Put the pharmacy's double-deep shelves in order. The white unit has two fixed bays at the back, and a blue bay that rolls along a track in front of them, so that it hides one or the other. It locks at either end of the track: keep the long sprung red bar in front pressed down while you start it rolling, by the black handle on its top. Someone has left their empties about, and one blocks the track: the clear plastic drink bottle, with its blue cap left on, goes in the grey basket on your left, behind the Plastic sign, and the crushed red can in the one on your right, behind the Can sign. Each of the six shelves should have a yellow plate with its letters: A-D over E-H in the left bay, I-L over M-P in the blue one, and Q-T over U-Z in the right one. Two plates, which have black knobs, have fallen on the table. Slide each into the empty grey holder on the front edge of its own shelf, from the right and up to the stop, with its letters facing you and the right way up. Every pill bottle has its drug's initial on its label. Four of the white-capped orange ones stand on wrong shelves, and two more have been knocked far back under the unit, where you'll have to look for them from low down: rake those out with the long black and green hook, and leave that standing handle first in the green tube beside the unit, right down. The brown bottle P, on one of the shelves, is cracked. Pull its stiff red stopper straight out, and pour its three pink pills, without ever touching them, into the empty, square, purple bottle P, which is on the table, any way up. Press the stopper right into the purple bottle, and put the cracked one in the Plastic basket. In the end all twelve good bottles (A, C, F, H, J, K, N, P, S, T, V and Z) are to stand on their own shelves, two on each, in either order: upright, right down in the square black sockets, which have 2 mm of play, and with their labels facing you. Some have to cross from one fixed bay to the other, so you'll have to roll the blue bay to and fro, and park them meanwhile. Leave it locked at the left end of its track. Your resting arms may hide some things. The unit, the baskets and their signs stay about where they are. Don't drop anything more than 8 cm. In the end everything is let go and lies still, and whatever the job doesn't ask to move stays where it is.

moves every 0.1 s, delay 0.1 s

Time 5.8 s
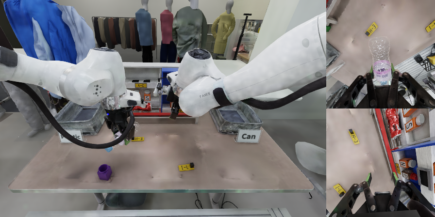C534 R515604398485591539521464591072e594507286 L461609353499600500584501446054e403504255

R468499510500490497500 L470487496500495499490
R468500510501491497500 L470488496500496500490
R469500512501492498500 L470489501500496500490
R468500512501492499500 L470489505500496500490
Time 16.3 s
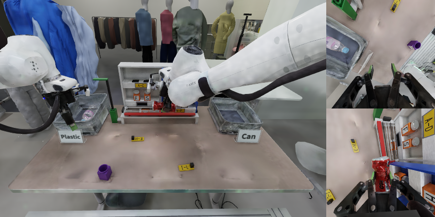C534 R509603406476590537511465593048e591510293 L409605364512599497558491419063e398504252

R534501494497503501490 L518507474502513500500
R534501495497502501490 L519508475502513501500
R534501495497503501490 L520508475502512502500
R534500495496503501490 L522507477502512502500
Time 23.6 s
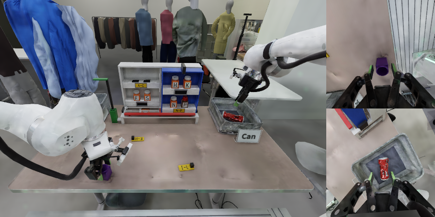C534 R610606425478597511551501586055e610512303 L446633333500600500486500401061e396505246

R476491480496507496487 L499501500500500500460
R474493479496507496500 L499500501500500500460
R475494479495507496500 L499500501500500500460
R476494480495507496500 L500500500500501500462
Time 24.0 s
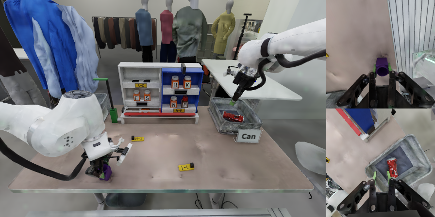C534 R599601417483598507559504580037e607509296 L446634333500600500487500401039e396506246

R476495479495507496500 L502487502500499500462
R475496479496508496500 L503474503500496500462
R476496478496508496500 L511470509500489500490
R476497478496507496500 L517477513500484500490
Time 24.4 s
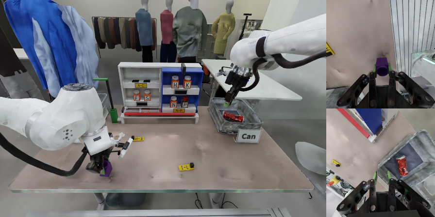C534 R588599408489599502568506573037e605507290 L447627334500600500492500400039e395506245

R477499477495507496500 L523488518500482500490
R477501477495507496500 L524489519499481500490
R478502476496507496500 L524492520500481501490
R478503476496508496500 L526494520500482501490
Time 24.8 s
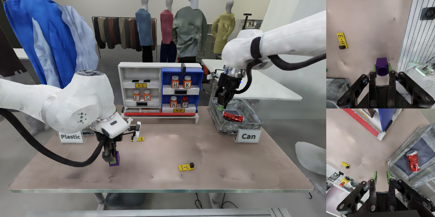C534 R578599398493600496576508565037e604506286 L456621342501600501519500402039e400505250

R479505475496508497500 L526498520500482501490
R479506476496507497500 L525498522500481500490
R480507476496507496500 L525498522500481500490
R480507475495507496500 L526499521500482500490
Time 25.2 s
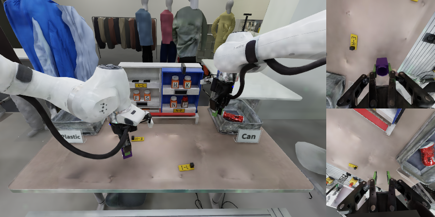C534 R568601388497599490583508556037e602505283 L467620350500600500546500411039e407504261

R480508476496507496500 L525500521500482501490
R481509476496508497500 L525500521500481501490
R480510474496508497500 L525500521500481501490
R480509474496507497500 L525500521500482500490
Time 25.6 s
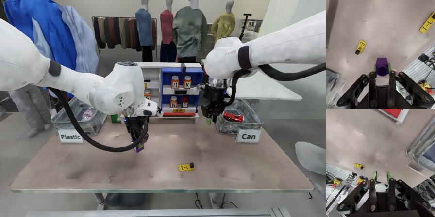C534 R560605377501599483589507546037e601505281 L478620359500600500570500428039e413505272

R480509475496507497500 L525502521500481500490
R480509475495507497500 L525503521500481501490
R481511476495507497500 L525507520500482501490
R480512477496508496500 L524509520500482500490
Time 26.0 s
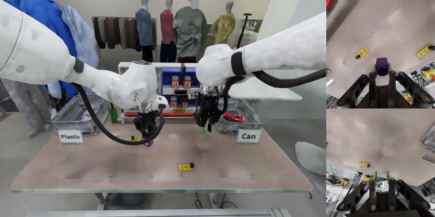C534 R551609366503597476593506536037e600505280 L489622368500600500587500451039e418508284

R479514477496508496500 L521514518500482500490
R479513477496507497500 L520516517500483501490
R489508488497504499500 L512509509500491501490
R491509491498504499500 L505506505500497500490
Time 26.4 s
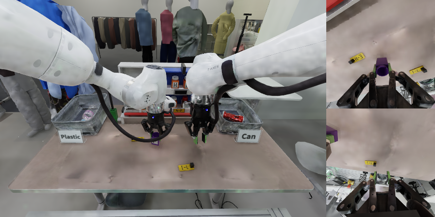C534 R543615356505595470596503526037e598505281 L497628375500600500596500474039e423512294

R490511491497505498500 L499505502500498500490
R487513488497504498500 L502509501500498500490
R491508495 L503507501
R495505497499502499500 L501503501
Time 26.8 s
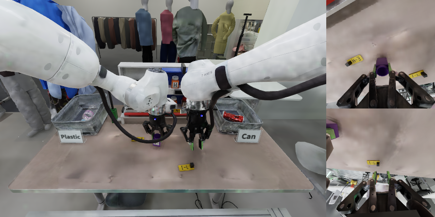C534 R539619352505594466598502521037e596506283 L498631375500600499597500477039e424514297

R495506495499503499500 L499502501
R493508495499502499500 L500504501
R495506497499502499500 L500505501
R496505497 L500504501
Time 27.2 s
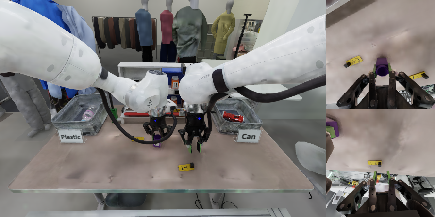C534 R538621350505593465598501518037e595506284 L498633376500600499597500477039e424514297

R495505497499502499500 L500503500
R494505497 L500503500
R495505498499502499500 L500503500
R498503500 L500502501
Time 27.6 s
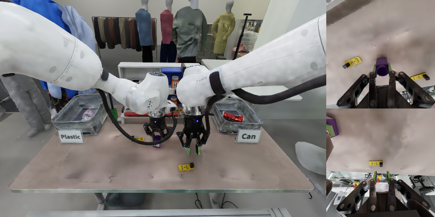C534 R536623348506593463599500516037e595506285 L498634376499600500597500477039e425514298

R499501501 L500502501
L500502501
L500502500
L500502500
L500502500
L500502500
L500502500
L500502500
L500502500
L500502500
L500502500
L500502500
L500501500500499500520
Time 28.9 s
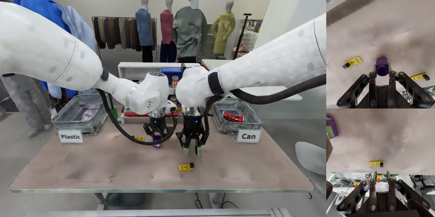C534 R536623348506593463599500515037e594507286 L498634376499600500597500477039e425514298

L500501500500499500520
L499501500500500500520
L500499501500500500513
R501511498 L500483500
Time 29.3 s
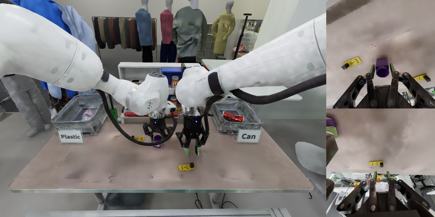C534 R536623348506593463599500515037e594507286 L498635376500600500597500477057e425514298

R502522497 L500470499
R502527495 L495463499501499500500
R501523494 L491467500503499500500
R500516494 L482477502506498500500
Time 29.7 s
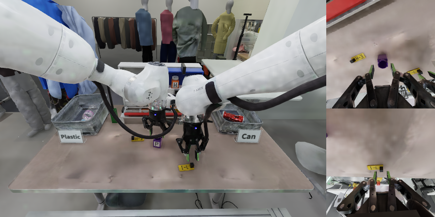C534 R536632347506593462599499514037e593508288 L497623376499600502598501478059e422512293

R500516494 L475481503508496500500
R500512495 L470485504511495501500
R500508496 L470486504511495501500
R499503498501500501463 L471488504511495501500
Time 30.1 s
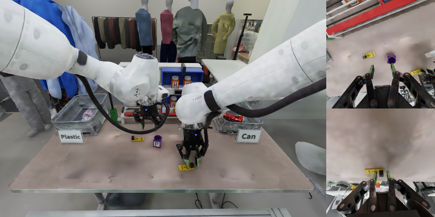C534 R537637345506593463599499515037e592508289 L487615378498599514599504484059e417507283

R499502499501500501463 L469489505511495501500
R499501499500500501466 L468490506512495501500
R500500499500500501476 L468491505511496500500
R500500499500500501485 L468492505511496500500
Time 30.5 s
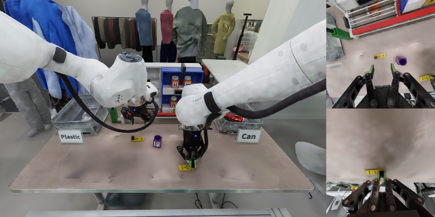C534 R536638344506593463599500515015e592508289 L473609381495595532599508492059e411504271

R500500499500500501486 L467492505511495501500
R500486500500500500486 L468492505511495501500
R500473500 L468492505511495501500
R502465506505502500490 L467493506512495501500
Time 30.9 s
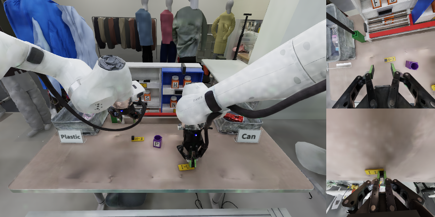C534 R536635344506593463599500515015e593507287 L461606383492589544600509500059e408504263

R504469511509505500490 L468493505512495501500
R506476517513507499490 L469492505511495501500
R506478521515507499490 L468491505511495501500
R506478523517508499490 L468491506512495501500
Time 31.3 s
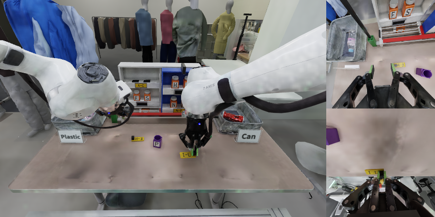C534 R537622350503597477600498507015e598505277 L448603386487581557599510509059e407504254

R508479522517508499490 L468492505512495501500
R508481524517507498490 L468492505511496501500
R508484526516507498490 L469492506511496501500
R508485528516506498490 L468492506511495501500
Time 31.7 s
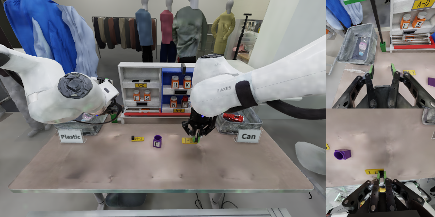C534 R540613361503600502600497495015e601504267 L434599388482570569598509517059e411505248

R508485529517505497490 L468492506512495501500
R508485528517505496490 L469491506512495501500
R508486528517505497490 L468492505512495501500
R509485529517503497490 L469491506511495501500
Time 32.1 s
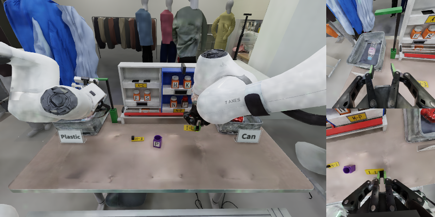C534 R543606373508596525599496486015e602504263 L421596391476558578597507525059e420507245

R509485529517502497490 L470490507511496501500
R508486529517502497490 L469490507512496501500
R508486530517501497490 L469492507512496501500
R508485530517500497490 L471492507511496501500
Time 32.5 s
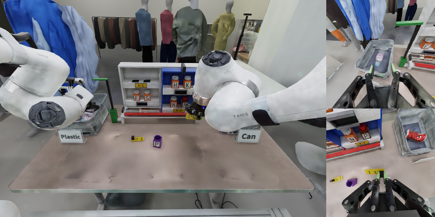C534 R546600386512587548598496482015e601504262 L407592393469544584594503533059e421507246

R508485529517499497490 L470492506510495500500
R508485530517498497490 L483495503506497500500
R507486530517498498490 L496499501
R506487531517497498490 L502499501
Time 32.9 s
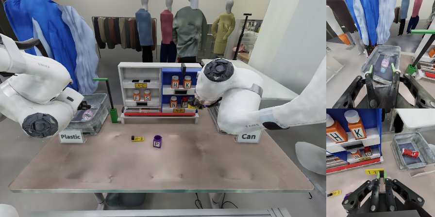C534 R550593398514572568598496483015e598504263 L398590395465535587593500537059e417506246

R505488532517496498490
R502494520510498500490
R501496518509498500490
R500494518510497499490 Le494499499
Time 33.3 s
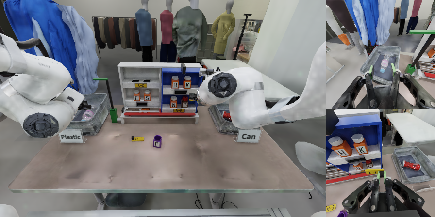C534 R552589408513558581599498486015e597504268 L398589395465534587593500537059e416506246

R503494521512497500490 Le493499499
R502499514506498501490
R499499510505498500490
R498501510506499500490
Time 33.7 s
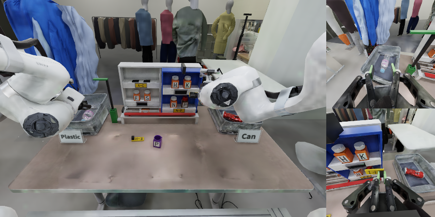C534 R553588414510548587599499489014e597504272 L398589395465534587593500537059e415506246

R499503511506499501490
R499503510504498500490
R499499509504498500490
R500500508505499500490
